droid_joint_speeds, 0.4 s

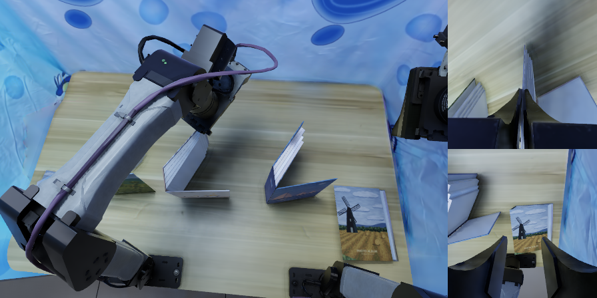R joints -12 85 110 -88 -5 -10, 270 -280 307, 47 -2 -88, -2 -100 1, 42. L joints -26 97 93 -66 -3 10, 320 88 180, 32 -11 -94, -57 -81 -11, 2. Camera 53 0 723, 36 7 -93, 8 -100 -4

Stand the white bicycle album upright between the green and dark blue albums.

[0.00, 0.00, 0.00, 0.00, 0.00, 0.00, 0.51, 0.05, 0.08, -0.07, 0.08, 0.04, 0.04, 1.00]
